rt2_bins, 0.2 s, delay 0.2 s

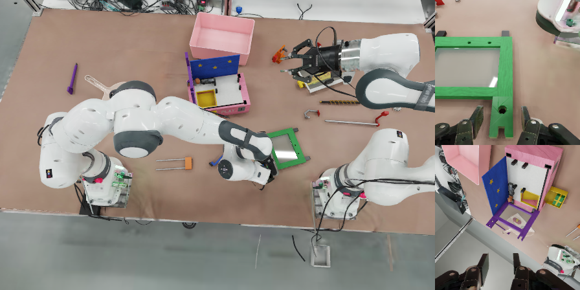R 321 -196 426, 21 83 -51, -82 -14 -56, 32. L 53 -234 32, 22 -63 -74, -94 -34 1, 49. Camera -207 10 1090, 32 1 -95, 5 -100 1

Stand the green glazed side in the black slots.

0 128 128 128 128 128 128 158 129 126 126 128 128 128 105
